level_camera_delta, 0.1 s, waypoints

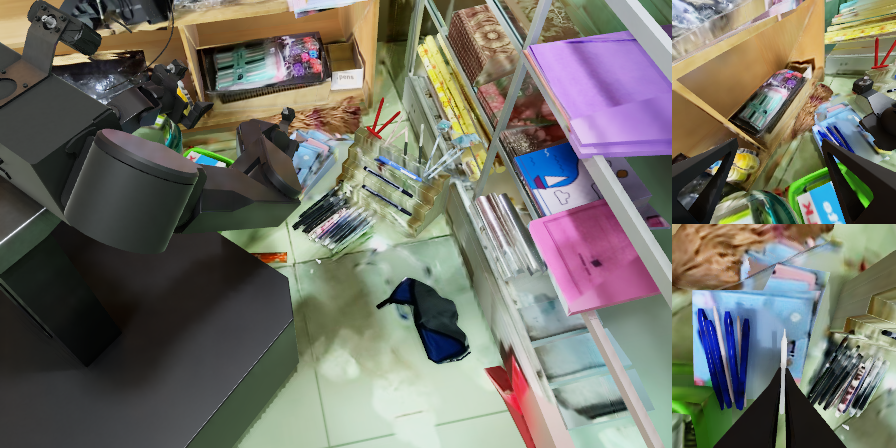R -124 1070 953, 23 92 31, 91 -9 -40, 4. L -328 890 1013, 54 39 75, 69 30 -66, 99. Camera 1181, 0 81 58, 100 0 0

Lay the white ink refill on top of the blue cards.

R499499517501507499496
